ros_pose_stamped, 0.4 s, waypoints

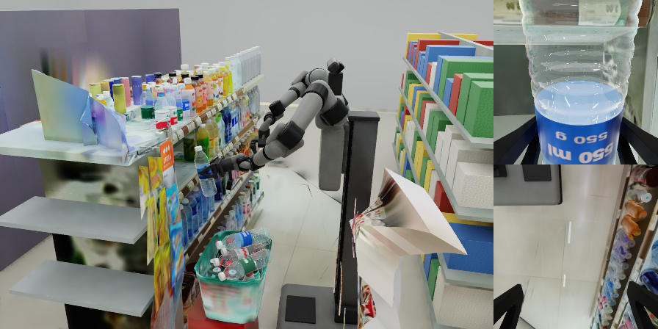R 294 -179 82, -3 1 -100, 100 0 -3, 89. L 525 133 107, 95 -1 -30, 1 100 1, 59. Camera 97 1851 779, 13 -93 -34, -99 -14 0
right_pose: {position: {x: 0.2936, y: -0.1788, z: 0.0821}, orientation: {x: -0.708, y: -0.706, z: 0.009, w: 0.015}}
right_gripper: {position: 0.0894}
left_pose: {position: {x: 0.5247, y: 0.1334, z: 0.1068}, orientation: {x: 0.006, y: 0.805, z: 0.001, w: 0.593}}
left_gripper: {position: 0.0592}

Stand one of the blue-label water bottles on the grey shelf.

right_gripper: {position: 0.0891}
left_pose: {position: {x: 0.5857, y: 0.1205, z: 0.1348}, orientation: {x: -0.004, y: 0.750, z: 0.003, w: 0.661}}
left_gripper: {position: 0.0187}
